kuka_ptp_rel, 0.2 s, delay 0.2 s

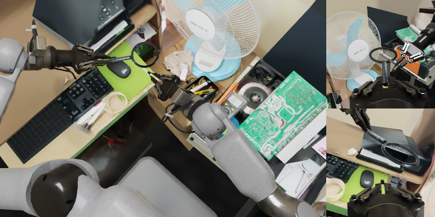R joints -7 80 -52 88 27 -23 -18, 388 344 164, 10 87 -49, 95 6 31, 6. L joints 117 -45 -88 -103 -42 10 65, 320 450 240, 70 -55 -46, -62 -79 0, 12. Camera 125 55 1173, 19 17 -97, 66 -75 0

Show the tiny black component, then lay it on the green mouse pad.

R: PTP_REL {A1 -5.19, A2 0.62, A3 1.08, A4 -3.17, A5 2.65, A6 10.62, A7 3.69}
R: GRIP(0.0)
L: GRIP(0.0)
